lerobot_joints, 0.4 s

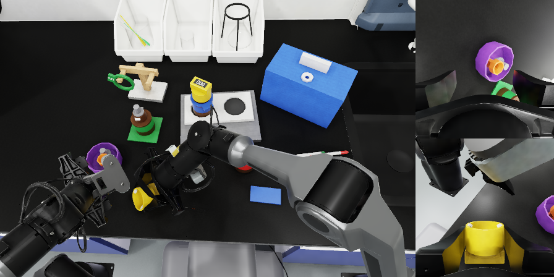R joints 52 125 -90 60 53 76, 180 184 74, -34 68 -65, 87 49 6, 52. L joints -28 52 -24 38 49 12, 205 306 98, 56 22 -80, 69 42 60, 78. Camera -9 4 697, 48 6 -87, 4 -100 -4
{"right_j1.pos": 52.4, "right_j2.pos": 124.6, "right_j3.pos": -90.3, "right_j4.pos": 60.5, "right_j5.pos": 53.5, "right_j6.pos": 76.3, "right_grip.pos": 61, "left_j1.pos": -28.4, "left_j2.pos": 52.2, "left_j3.pos": -24.0, "left_j4.pos": 37.7, "left_j5.pos": 49.1, "left_j6.pos": 12.0, "left_grip.pos": 91}

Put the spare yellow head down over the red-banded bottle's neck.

{"right_j1.pos": 48.2, "right_j2.pos": 112.2, "right_j3.pos": -80.0, "right_j4.pos": 35.3, "right_j5.pos": 34.9, "right_j6.pos": 68.5, "right_grip.pos": 13, "left_j1.pos": -28.4, "left_j2.pos": 52.2, "left_j3.pos": -24.0, "left_j4.pos": 37.7, "left_j5.pos": 49.1, "left_j6.pos": 12.0, "left_grip.pos": 92}
